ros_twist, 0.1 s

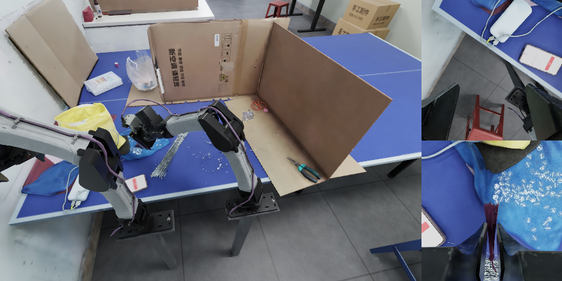R 326 220 108, 37 70 -61, 90 -43 6, 12. L 97 476 330, 45 31 -84, 57 -82 1, 87. Camera -306 14 793, 66 -12 -75, -18 -98 0

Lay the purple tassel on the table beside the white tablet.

right_twist: {linear: {x: -0.065, y: 0.127, z: -0.015}, angular: {x: -0.04, y: -0.02, z: 0.48}}
right_gripper: {position: 0.005}
left_twist: {linear: {x: 0.000, y: 0.000, z: 0.000}, angular: {x: 0.00, y: 0.00, z: 0.00}}
left_gripper: {position: 0.087}
